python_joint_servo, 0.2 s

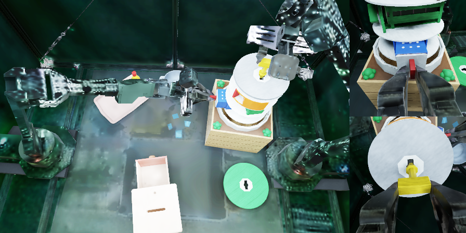R joints -38 -8 -28 2 126 -114, 157 -250 422, -1 -1 -100, 19 98 -1, 43. L joints 22 21 7 -122 22 129, 158 -130 225, 1 -97 -24, -100 -1 0, 7. Camera -232 -27 927, 41 2 -91, 5 -100 1
right.servo_j([-0.658, -0.135, -0.489, 0.031, 2.191, -1.986])
right.gripper.move(0.043)
left.servo_j([0.379, 0.366, 0.115, -2.134, 0.392, 2.256])
left.gripper.move(0.007)

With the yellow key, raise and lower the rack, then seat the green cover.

right.gripper.move(0.000)
left.servo_j([0.369, 0.392, 0.065, -2.094, 0.367, 2.211])
left.gripper.move(0.000)
